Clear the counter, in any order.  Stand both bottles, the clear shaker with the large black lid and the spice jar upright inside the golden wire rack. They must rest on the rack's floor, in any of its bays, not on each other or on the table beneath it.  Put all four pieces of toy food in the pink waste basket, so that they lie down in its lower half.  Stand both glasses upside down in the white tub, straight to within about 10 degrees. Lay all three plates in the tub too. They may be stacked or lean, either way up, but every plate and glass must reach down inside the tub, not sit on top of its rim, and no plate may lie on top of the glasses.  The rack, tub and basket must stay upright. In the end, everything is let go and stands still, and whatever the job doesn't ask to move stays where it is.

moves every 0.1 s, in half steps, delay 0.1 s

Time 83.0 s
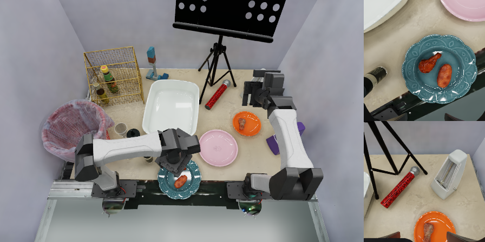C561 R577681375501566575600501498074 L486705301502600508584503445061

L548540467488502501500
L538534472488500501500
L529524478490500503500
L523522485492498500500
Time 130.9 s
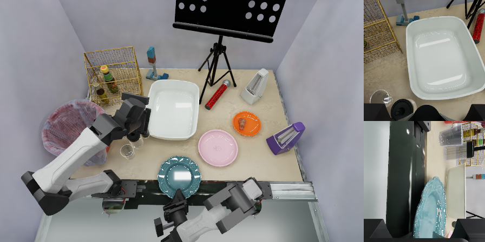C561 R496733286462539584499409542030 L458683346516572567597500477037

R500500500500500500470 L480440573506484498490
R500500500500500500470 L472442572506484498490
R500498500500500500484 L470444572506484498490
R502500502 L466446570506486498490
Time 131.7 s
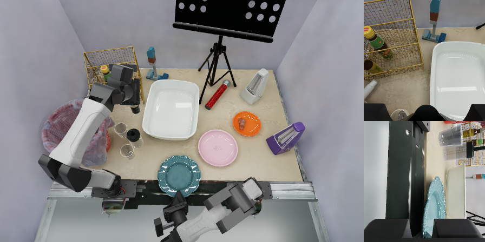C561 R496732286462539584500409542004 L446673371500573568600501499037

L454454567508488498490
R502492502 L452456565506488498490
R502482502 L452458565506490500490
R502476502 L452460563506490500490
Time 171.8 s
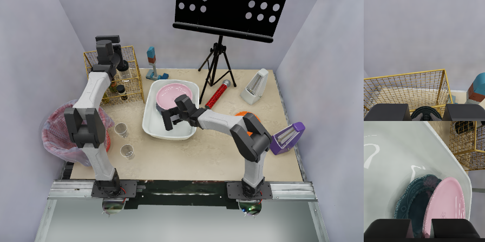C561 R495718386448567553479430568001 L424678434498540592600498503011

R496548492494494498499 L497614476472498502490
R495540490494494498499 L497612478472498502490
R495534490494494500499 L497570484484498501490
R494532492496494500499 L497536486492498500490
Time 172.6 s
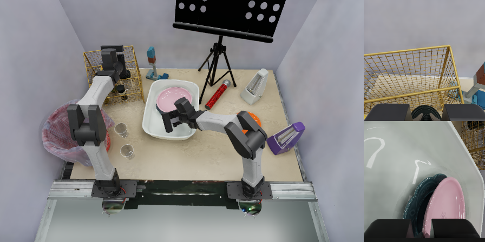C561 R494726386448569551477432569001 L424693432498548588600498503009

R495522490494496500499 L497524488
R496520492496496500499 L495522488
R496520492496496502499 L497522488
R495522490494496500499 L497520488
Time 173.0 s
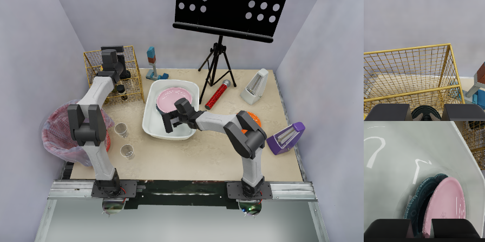C561 R494726386448569551477431569001 L424693432498548588600498503009

R497522490494496500499 L497522488
R497522490494496500499 L497520488
R497522490494496500499 L497522488
R497522490494496500499 L497520488
R497522490494496500499 L497520488
R497520490496496500499 L495520488
R498514492 L497520488
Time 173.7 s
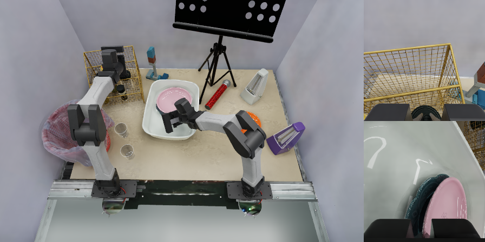C561 R494727386448569550477432570001 L424694432498548588600498503009

R498512492 L497520488
R498512492 L497520488
R498512492 L497520488
R498512492 L497520488
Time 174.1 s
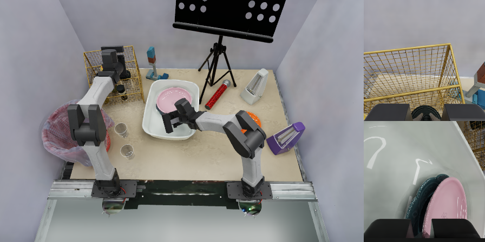C561 R494727386448569551477432569001 L424694432498548588600499503009

R498512492 L497518490
R498510492 L498512492
R498510494 L498508492
R498508494 L498508492
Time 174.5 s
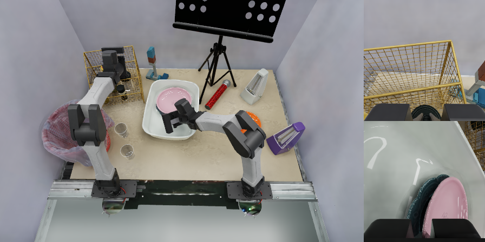C561 R494728386448569550477432569001 L424695432498549587600499504009

R498508494 L498508492
R500508494 L498508492
R500508494 L498508492
R498508494 L498508494
R498508494 L498506494
R498500494496498500518 L498504496
R498494492496498502518 L498502498500498500491
R501488480494498500514 L498500498500498500522
R506480474 L498500500500498500522
R512474463496502500500 L498498498500498500519
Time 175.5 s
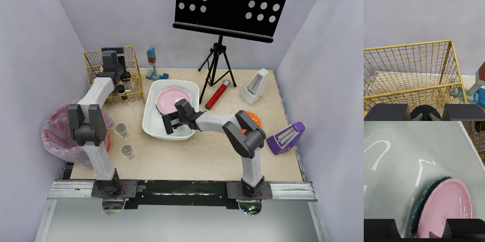C561 R494729385447570548476434571018 L424695432497549587600499504011

R515470455494502500500
R512444463 L501482480
R502416470 L502468460
R501388476504506506500 L504446434
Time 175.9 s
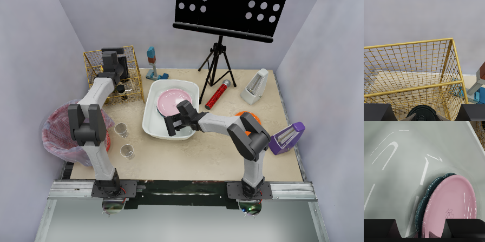C561 R498728380449574545474437573018 L423696431497549587600499504031

R497358488513508511500 L507418419
R510354495521518513500 L515418415506494498500
R526360497525526511500 L523436417504490498500
R542382492524532507500 L525464420498488498500
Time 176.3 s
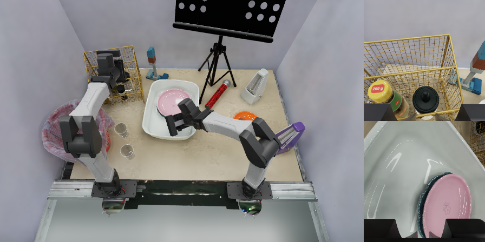C561 R501717374451576544475440576018 L422688417494551586600500507031

R557412489522536501500 L535488420494486496500
R569434482520540499500 L535494418494484496500
R575450478518542495500 L533492418496482496500
R577460478518542497500 L531490418498480496500
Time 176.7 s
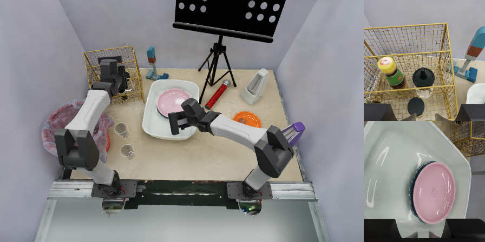C561 R508708372458572556485434574018 L427687404489556582599500513031

R577462480520542497500 L529492420500478496500
R577466482520542499500 L527498420498478496500
R575472482520542499500 L525504420498478496500
R575476480520542499500 L525506420498478496500
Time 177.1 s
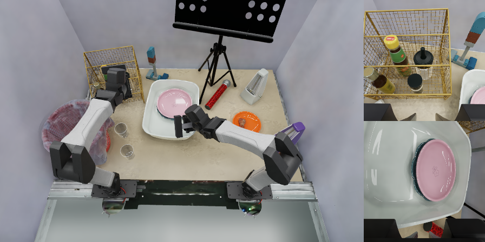C561 R519708368472571565494431572018 L432689390483559579598501521031

R573478480522542499500 L523506421500478496500
R571480480522542501513 L521506421502478494540
R571482480524542501513 L519508421502478494540
R571484482524542501500 L520508423502478494528
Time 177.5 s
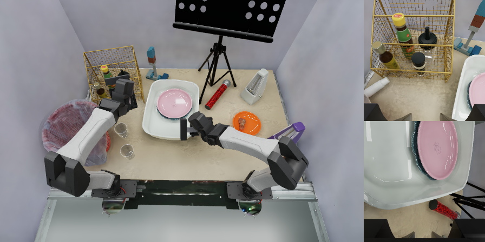C561 R530711364487569572503428569029 L436692376476563574596503529056

R571486482524542501500 L520512425502478494507
R571488480524542501500 L518514425504478492500
R569488480526540503500 L514516425504478492500
R569488480526540503500 L512516425506478492500
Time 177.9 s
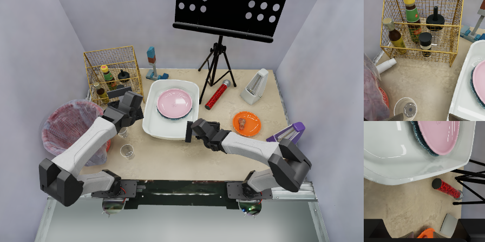C561 R541715360503565576512424564031 L438696361470566569593504536073

R571490480526540501500 L512518427505480490500
R569492480526540501500 L512520429505480490500
R569494482526540503500 L510522431507480488500
R571496484526540503500 L510524431507480488500
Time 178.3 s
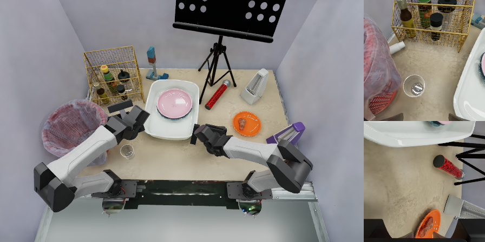C561 R551719356518560578518420557031 L439701347465568564590506542073

R571500486526540501500 L510524431507480488500
R570504490524536501500 L509524439507480486500
R560506495522532499500 L509522451509482483500
R552508497518528497500 L508516459509484483500
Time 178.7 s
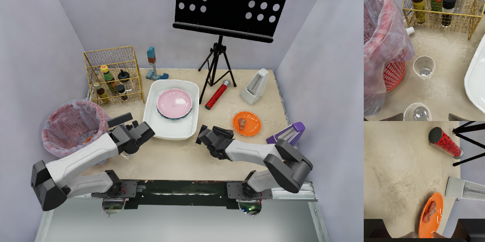C561 R561723353531554578527416547031 L439706335461570561588507548073

R544504497516522497500 L508512465507486486500
R532496500514518499500 L509508477507488488500
R522492505512512499500 L509508481505490490500
R515492509512508499500 L507506484504494492500
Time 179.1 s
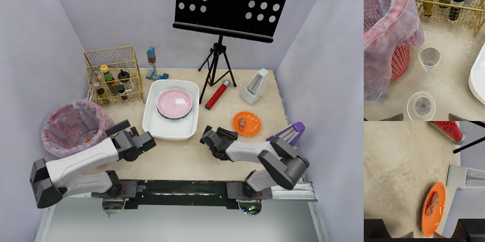C561 R567727353538551577530414543031 L439708329461570560585502553073

R515492509510506499500 L503506482502496494500
R514494507506506496500 L503506482502496494500
R513492509506504496500 L503508480502496494500
R511494509506504498500 L505508480502496494500
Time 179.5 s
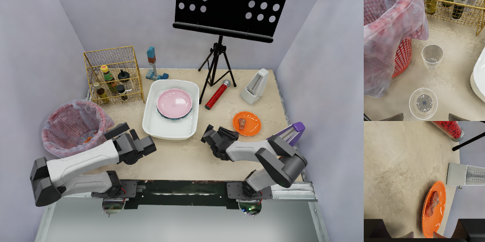C561 R568728354539550577531414540031 L439709327460570560584501555073

R511492509506504498500 L505506482500496494500
R508492506504502498500 L507504488500498492500
R504490504 L508502492500498494500
R502488504 L506502492
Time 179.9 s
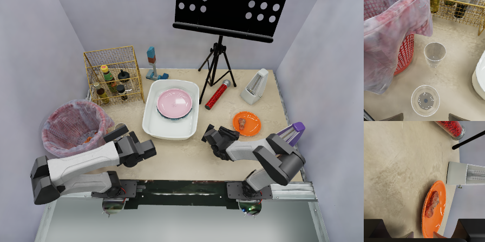C561 R570729355541550577531414540031 L439710325460569560583500556073

R500488506506502500500 L506502492
R500488506506502500500 L506502492
R500488504506502500500 L506502492
R502486504506502500500 L504502492
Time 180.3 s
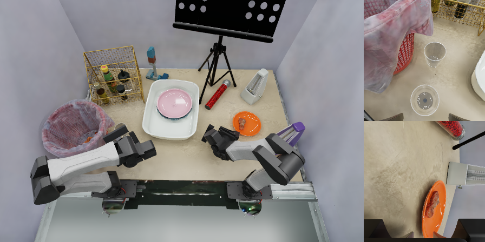C561 R570729355540550577530413540031 L439710325460569560582499557073

R502486504506502500500 L504500492
R502486504506502500500 L504502492
R500486504506502502500 L504500492
R500486504506504502500 L504502492
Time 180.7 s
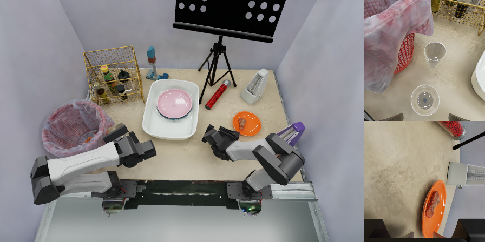C561 R570729355541550577530413540031 L439710325460570560582499557073

R500486504506504502500 L506502494
R500486506506504502500 L506502494
R500486506506504502500 L506500492
R500486506506504502500 L506500492
R500486506506502502500 L506502494
R500486506506502502500 L506500494
R498486504506502502500 L506500494
R498486504506502502500 L506500494
R498486504506502502500 L506502494
R498486504506502502500 L506502494
R498486504506502502500 L504500494
R498486504506502502500 L504500494
R498488504 L504500494
R498492504 L504500494
R498494504 L504500496
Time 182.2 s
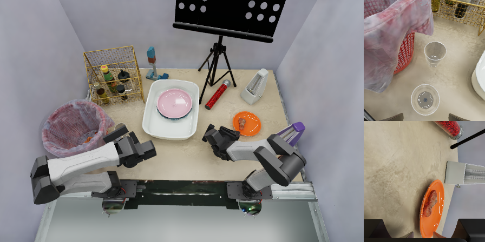C561 R570728355541548577530413539031 L439710325460570560582499557073

R496496504 L504500496
R496496504 L504500496
R496498504 L504500496
R507510510500500500500 L500516500
R517524515 L494534504
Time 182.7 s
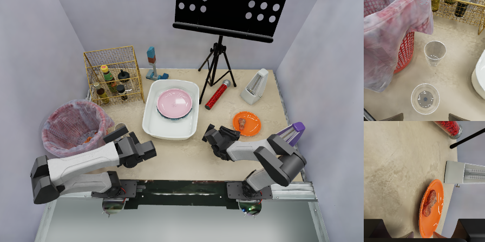C561 R570728355541548577530413538031 L439711325460570559583499556073

R523530517496500496500 L490546509
R531540508485496489500 L486546509
R520534503485494491500 L488530505496502506500
R514528505488492493500 L484524509496504506500
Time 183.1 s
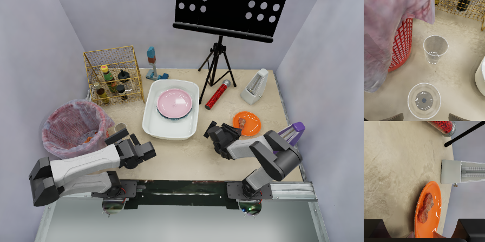C561 R573729359543545578534411532031 L439717326462570560582497557073

R512526507488492495500 L487522515
R515526509488494495500 L483522515
R512526503488494495500 L484512509498504506500
R508524502488492497500 L486508509498504504500
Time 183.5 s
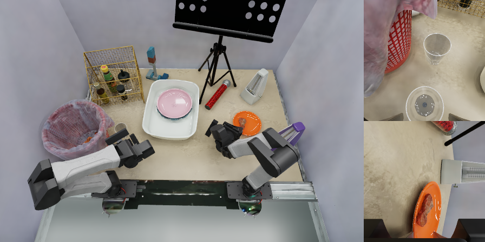C561 R575729361544544578533411532031 L437722328461571559582498557073

R508522504490492499500 L489508511
R508522504490494499500 L489508513
R508524504490494497500 L487510511
R508524504490494497500 L487510511
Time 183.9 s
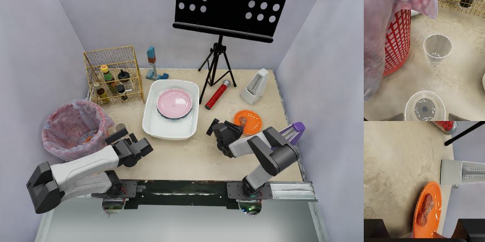C561 R576730363543545578532411533031 L436724330462570560583498556073

R506522504490494499500 L488508509
R504520500490494499500 L492504504
R500520498492494498500 L496502500
R500520498492494498500
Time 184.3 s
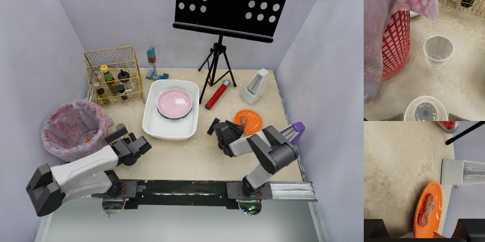C561 R577730364543545578532411534031 L434725331461570560583499555073

R500520496492494498500
R500518496492494498500
R500518496492496498500
R500518496492496498500
